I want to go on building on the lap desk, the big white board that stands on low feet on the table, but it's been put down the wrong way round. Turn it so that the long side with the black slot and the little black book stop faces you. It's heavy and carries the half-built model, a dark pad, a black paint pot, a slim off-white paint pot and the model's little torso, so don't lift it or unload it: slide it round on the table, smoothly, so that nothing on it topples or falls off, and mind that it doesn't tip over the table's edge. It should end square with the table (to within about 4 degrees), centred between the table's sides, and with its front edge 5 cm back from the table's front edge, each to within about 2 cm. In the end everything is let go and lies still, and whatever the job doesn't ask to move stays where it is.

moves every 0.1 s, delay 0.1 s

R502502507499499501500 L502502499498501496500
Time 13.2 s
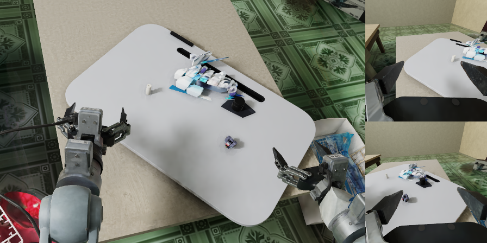C553 R590680372474525593596499527101e640656216 L483682389504526596600496497102e486676227

R503505514498498502500 L505504499495501492500
R508508523497497502500 L507503499493501488500e487500507
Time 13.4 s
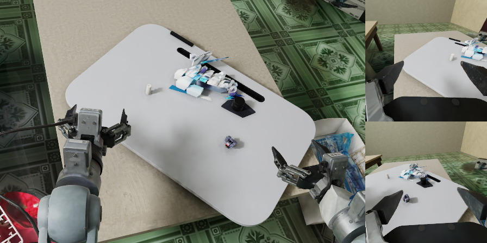C553 R590681373472526592596501529101e641657218 L484684389506529596600492497102e485676227

R509510528496495503500 L509502499492502485500e482499509
R512511535494494503494 L510505498489502484493
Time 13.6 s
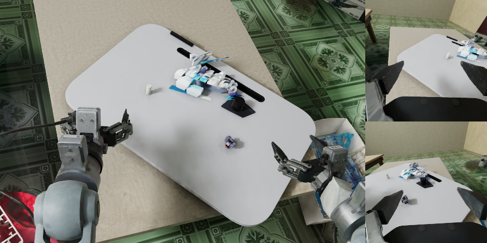C553 R590682378468528591595505532101e642659223 L486685389510534594598480497102e484677229

R514513539492493504494 L511506498487501482493
R515512543491492505492 L511504499486499482492e446489516
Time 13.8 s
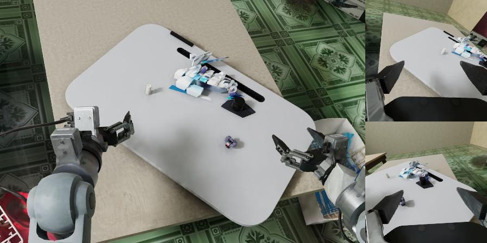C553 R591685385462531587592510537098e645662231 L489687388516541590594467498098e481677231

R516514543490491505495 L510507498485499484495e429481518
R517514544488490504494 L515511496482499484494e442482523
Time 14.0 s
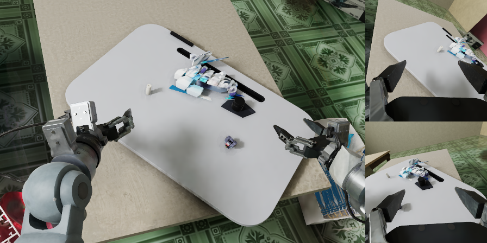C553 R593687393454536581589517543094e649664243 L490688387521547586589454503094e471675235

R517516545486490504500e533485572 L514512496481498485500
R516515545483489504494e534474579 L514509498483497487494
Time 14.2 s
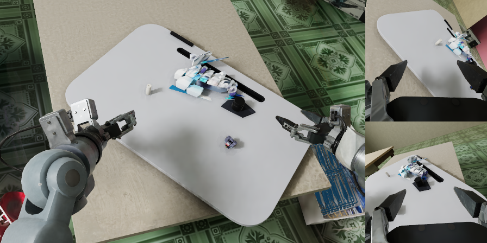C553 R595690401446541574584525548091e655662257 L494691386527555579582444512090e461672239

R517519543481487502500 L513509498483496487500e489497529
R517515540481488501495 L511508499484496490495e489496527
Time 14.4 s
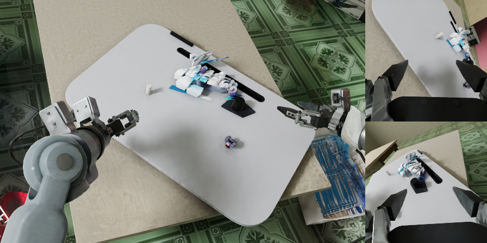C553 R597693409438548562578534553087e661657273 L497693385531562572575438522087e459671245

R517514536481490500500 L507507500486496493500
R514511527484492498500 L508504500490497495500
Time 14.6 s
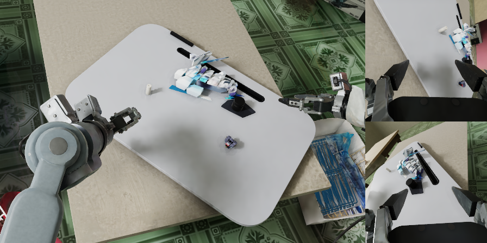C553 R598695416431554548572543555085e664649289 L499695384533568565570436531085e457671250

R516512520486493495500e507441560 L506503500493498496500e483490514
R511510512489495496500e500456544 L504502500496499497500e474485509
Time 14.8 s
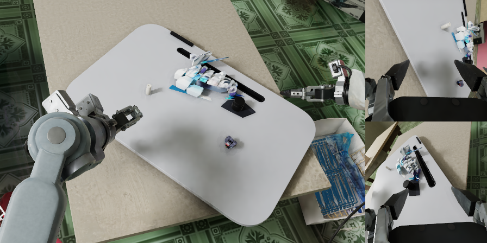C553 R599696420429559537569548555084e666638303 L501696384535571561567435537084e457670254

R512506510493497496500 L499503500497499500500
R508504505496499497500 L502502499
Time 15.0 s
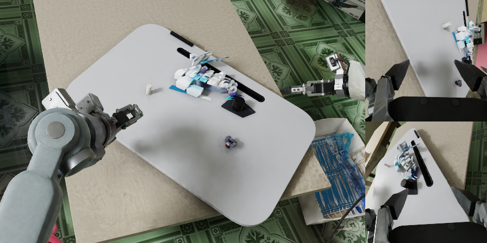C553 R601697423429563531568550554084e666630311 L501696384535572559565436540084e452668255

R503502503 Le493495502
R501502500 Le493495501
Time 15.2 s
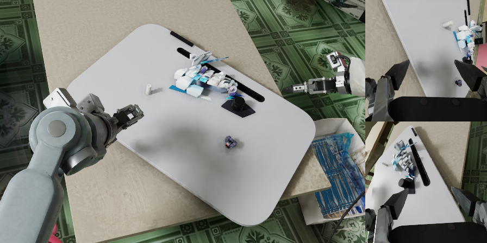C553 R602698424430565529568550553084e665627314 L501696384535573559565436541084e451667256

R502501500
R502500500
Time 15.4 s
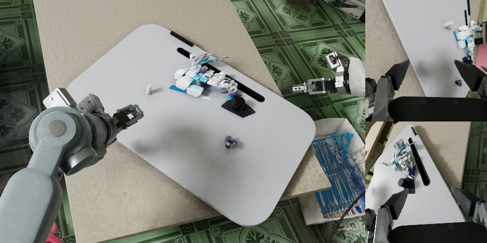C553 R602698423430565529568550553084e665627314 L501696384535573559565436540084e450666256

hold
hold
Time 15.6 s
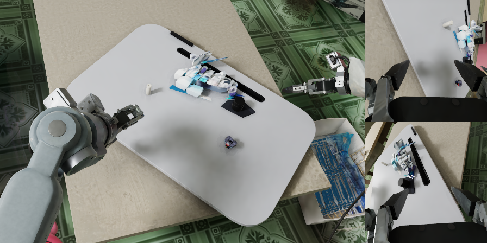C553 R602698423430565529568550553084e665627314 L501696384535573559565436540084e450666256

hold
hold
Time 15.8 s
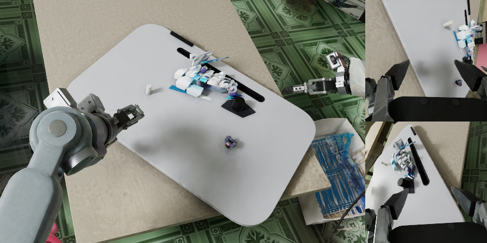C553 R602698423430565529569550553084e665627314 L501696384535573559565436540084e450666256

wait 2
R500511500 L500511501
R500523499 L500522501
R499532496 L502531499e488492496
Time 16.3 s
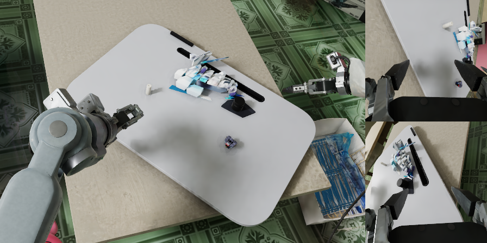C553 R602700424430565529568550553084e665628315 L501698385535572560565436540084e450666256

R499531495 L504531500e484489500
R497521493e499499501 L502522503
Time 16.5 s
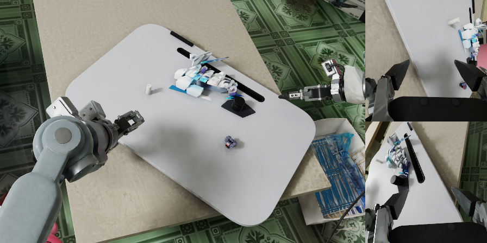C553 R602706423430565529569550553084e664629315 L502704385535572559565435540084e448665255

R495513491e504495499 L505512506
R497506490 L504503508e493494510
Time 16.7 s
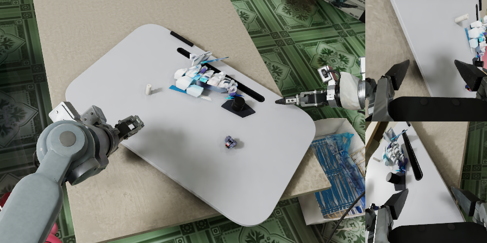C553 R601710422430565529569551552084e663629315 L502708386535573559565436540084e447664256

R495500491 L503501507e489491510
R496500488500501500500 L498500507501501502500
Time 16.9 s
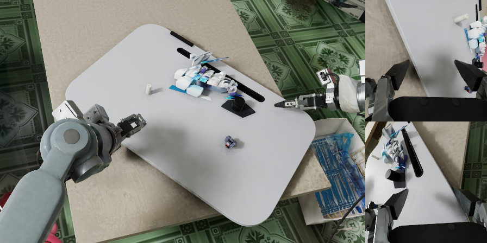C553 R601711420430566529569550552084e665629314 L503709387535573559565436541084e446663258

R497501485500502500500 L497500507
R495501479499503500500e517490484 L494499510503500501500
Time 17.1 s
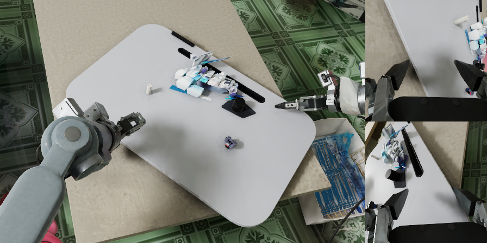C553 R601710419431566531570549551084e667628311 L503709388535573559566436540084e445662259

R494501475498504500500e518487482 L492498512504500501500e489491505
R493502467497504499500 L491498514504500502500e487488508
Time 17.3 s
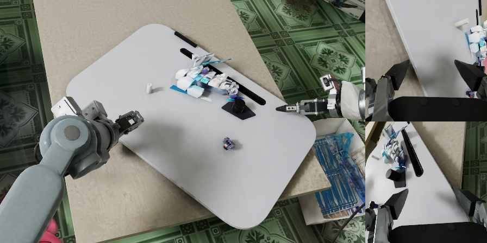C553 R602710416433566534573550548084e671626308 L501709390534572560567436539084e444661260

R491502463497504499500 L489498517505501503500
R489501459496504499500 L489498521506501502500
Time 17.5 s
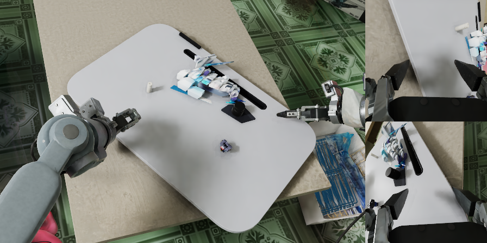C553 R602710410435567536575549543084e675624303 L499709393533571562568436537084e441659261

R486500457496505499500 L489497522506501502500
R483500456495504499500 L491497522506501502500
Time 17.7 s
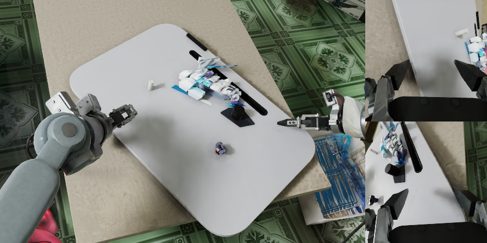C553 R601711403438569537578549538084e678621297 L496709397532569565569436534084e441659263

R482500456493504499500e512482485 L493498523506502502500e495493514
R480499458492503499500e509483490 L496498523505503501500e494491517
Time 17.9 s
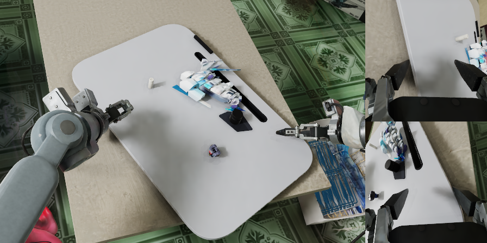C553 R600711395441572537581549532084e681618293 L494710402531567567571436530084e441658265

R478499458492501498500 L496497524505504501500
R476497459491501498500 L498497524505504501500
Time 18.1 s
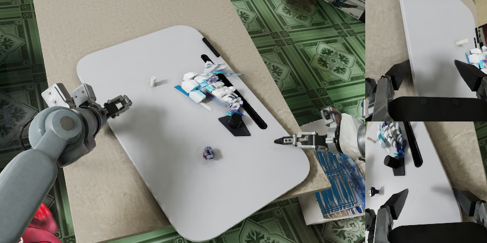C553 R598711387444575535583549526084e683615291 L493710406532565569572436527084e440656268

R475497460490501499500 L500497525504504501500
R474497461490500500500 L504496525504506500500
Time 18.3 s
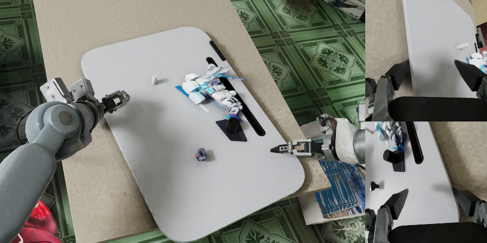C553 R595711380447579531585549521084e684613290 L491710411533564570574437523084e440656271

R473497463490500500500 L505496525504506499500e498489524
R472497465491500500500 L506496525503506499500e498487526
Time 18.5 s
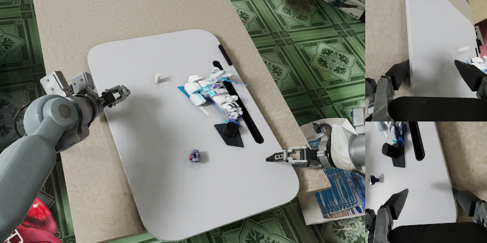C553 R591711373448582526585549516084e684613289 L492710416536562570575436518084e440655275

R469496467492500500500 L507497524503507500500
R467496468493500501500 L508496524503508500500
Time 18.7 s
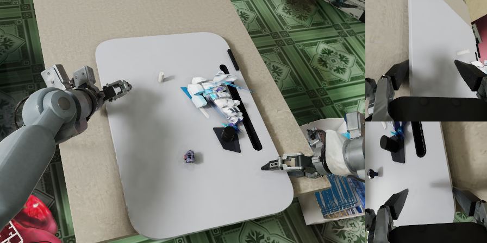C553 R587711366450584521586549512084e684613289 L492710420539561569576436513084e440652280

R466495470495500501500e497502508 L511496523502508500500
R465495471496501502500e496503509 L513496523502508499500e505485531
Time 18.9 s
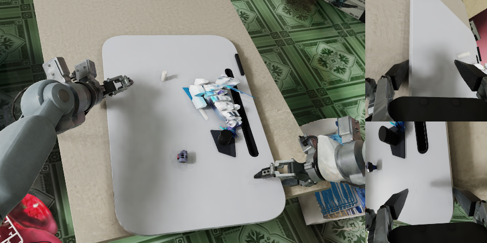C553 R582711360450585517587549508084e683614290 L493710425542560568577437508084e441651286

R464495472497501502500 L515496523502508499500e505482533
R463495474498501502500 L516496522501509499500
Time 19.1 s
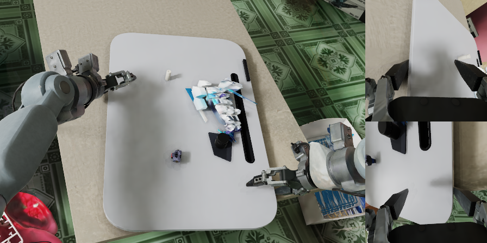C553 R577712354451586515587549505084e682615292 L495710429546559566577436503084e443648291

R462495474498501502500 L518496521501510499500
R461495475 L520496520501510499500
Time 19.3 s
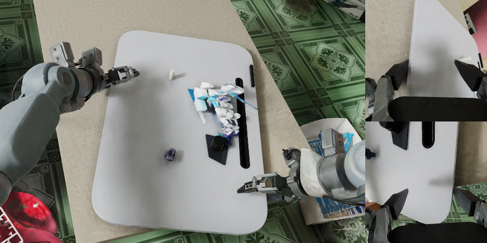C553 R571712349452586515587549503084e681617293 L497710433550559563577437497084e445645298

R461494477499500503500 L521496519501509499500
R461494479 L523496518501509498500e520480534
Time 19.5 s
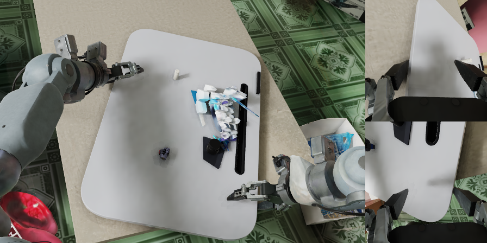C553 R565712344452586514587549501084e679620295 L500710437554558560577437492084e448642304

R460494482501500502500 L524496517500508498500e523479535
R459494484 L524497516500506500500
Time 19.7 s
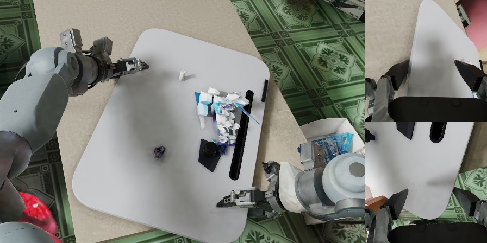C553 R558712340452586513587549500084e677624297 L504710441558558557576436487084e453639311

R459494485 L526497516500505500500
R463494489 L527497514499503499500
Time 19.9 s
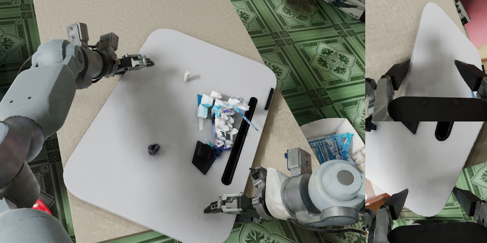C553 R551712336451586513587549501084e673629300 L508710444560558555576437484084e458636316

R466494492e479527508 L525497512
R473495496e482523505 L522497508
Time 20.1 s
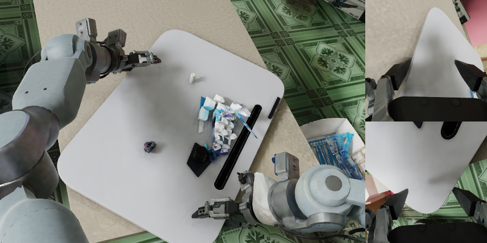C553 R545712333451586513587549501084e669634303 L512710447560558554576437484084e463635320

R476495498 L520498506499500499500
R483495501 L516499504
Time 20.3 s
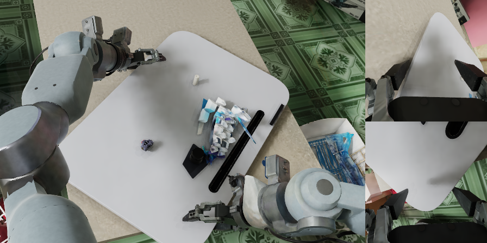C553 R540711331451586513587549501084e666638304 L515709449560559554576437484084e467634322

R486496502 L514499502
R496497501 L506499503500500499500e504494505
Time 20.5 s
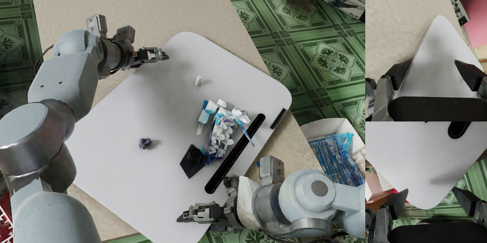C553 R537711331451586513587550501084e664640305 L517709450560559555576437485084e469634324

R503497498 L501499505500499500500e503493505
R508491496 L495495505
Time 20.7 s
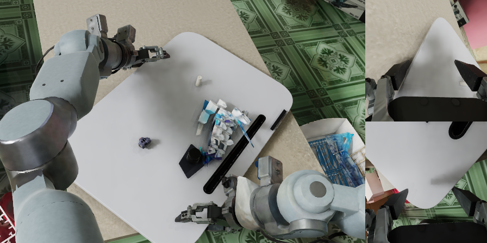C553 R537711331450586514586550502084e664640304 L517709451560558555575436486084e470632324

R509486494 L492488506
R510474503 L489481499499499500500
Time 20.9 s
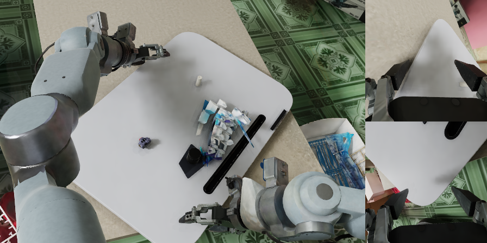C553 R539709329450585514586550501084e666638303 L516707452560558555576436486084e469631325

R511466512501500502500 L489478492
R514462531504499503500 L492479478499497501500
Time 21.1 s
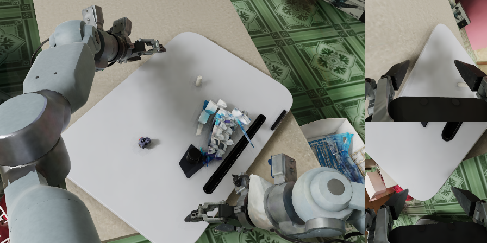C553 R541704330450585513586551501084e669635303 L512704452558559555576437488084e464630323

R517463542505498503500 L497483467498495502500
R521466556506499503500e512481496 L499487455498495501500e447501459
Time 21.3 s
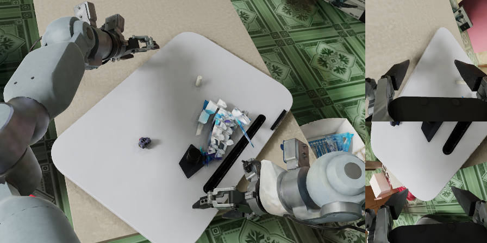C553 R544696336447584514585553504084e672630302 L508700448554562557578438493084e454631317

R523471562506499503500e509485496 L499488453498494501500e452495460
R525477565506499503500 L495497447497494504500
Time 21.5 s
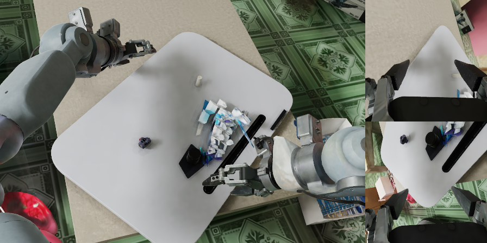C553 R548689346445582516583555508084e674626301 L505697440550563560579438499084e444631308

R527481567506499503500 L497498447497494503500
R528486567505500503500 L496498447497494502500
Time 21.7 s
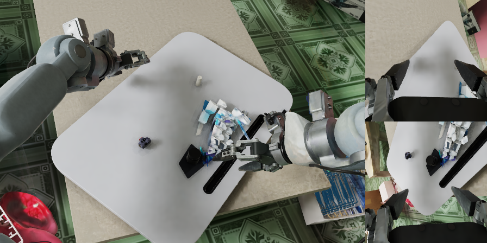C553 R553684358442580518582556512084e676623301 L501697429544566561581441506084e436631300

R529488568506500503500 L493498448497493502500
R529492568506500503500 L491500447497492502500
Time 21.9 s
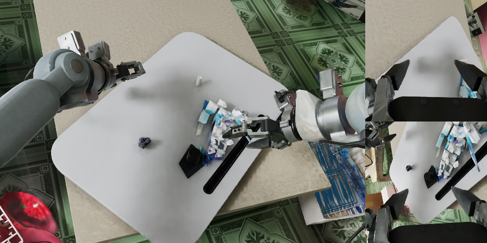C553 R558681371440578520580558516084e676621302 L498697419539568562581443512084e430630292

R529494568506500503500 L491500447497492502500
R529497567506500503500e498454527 L490501447496492502500
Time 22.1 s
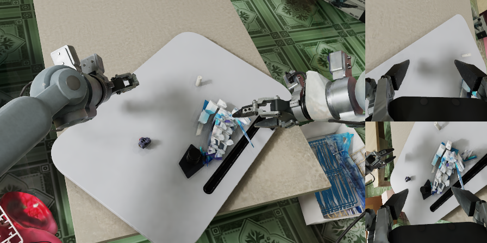C553 R563679384437575523578559520084e675619304 L495697409533570563581445520084e425629284

R534502567506500501500 L490500448496492502500
R535507568506500500500 L489500448496492501500
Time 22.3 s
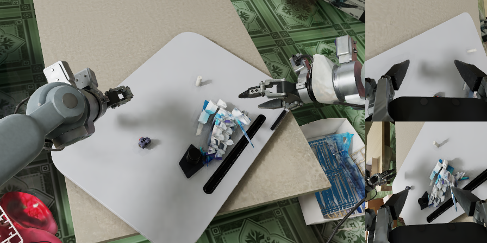C553 R567678397435571525576561523084e675611310 L491698399527572564580447527084e421626276

R532509567506500501500 L489501448496492501500
R533513566506500501500 L488501449495491502500e490488467
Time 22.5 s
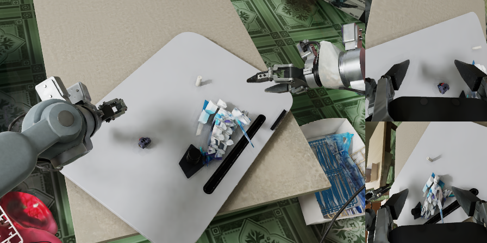C553 R573679410433569528574561527084e672605316 L487698389521574563579448534084e418623269

R534517566506500501500e472498532 L489501449495491501500e491487468
R532522562506501500500 L491500453496492500500
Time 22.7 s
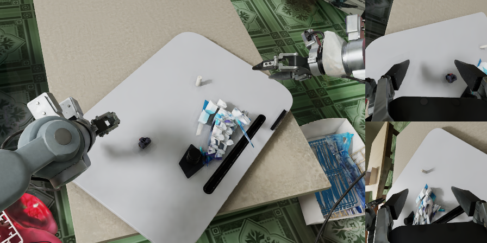C553 R578681423431567529573561531084e667604322 L483698378515577562576451542084e416620263

R531525559506501500500 L489501455496493501500
R526528546504501501500 L493500465497495501500
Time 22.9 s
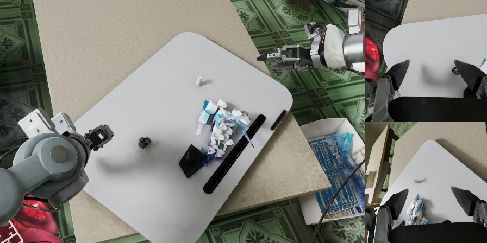C553 R582685435430564532572560535084e660605329 L480698369511579561574452548084e414616257

R524530537503502500500 L495501472497496500500
R519526525503502499500 L498501480498497500500
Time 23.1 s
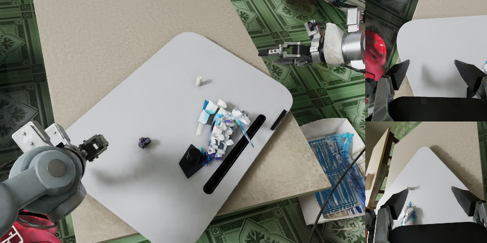C553 R586690443429562533571560537084e652609334 L478698363508580560572454552084e413612254

R513522517 L498501487
R508513508e484504508 L501501493
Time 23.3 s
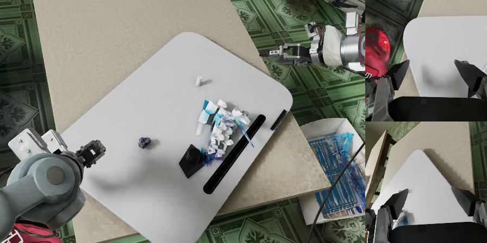C553 R588695447430562535571560538084e646612337 L477698360507580559571454554084e413610252

R504505503e494498504 L501500497
R504501501 L502500498
